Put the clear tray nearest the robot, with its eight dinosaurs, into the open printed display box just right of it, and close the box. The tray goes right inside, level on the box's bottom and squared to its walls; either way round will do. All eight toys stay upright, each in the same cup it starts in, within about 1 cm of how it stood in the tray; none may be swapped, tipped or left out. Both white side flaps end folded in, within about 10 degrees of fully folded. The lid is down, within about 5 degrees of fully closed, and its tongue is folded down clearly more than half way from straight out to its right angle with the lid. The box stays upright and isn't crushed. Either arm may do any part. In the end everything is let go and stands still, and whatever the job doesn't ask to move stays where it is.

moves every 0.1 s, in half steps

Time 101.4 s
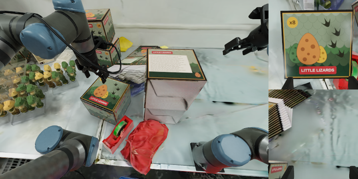C552 R617587372501589546600500498087 L454607349500600500592500460088

hold
hold
hold
hold
hold
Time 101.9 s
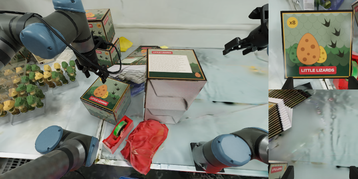C552 R617587372501589546600500498087 L454607349500600500592500460088

hold
hold
hold
hold
hold
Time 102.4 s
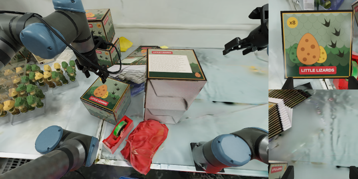C552 R617587372501589546600500498087 L454607349500600500592500460088

done
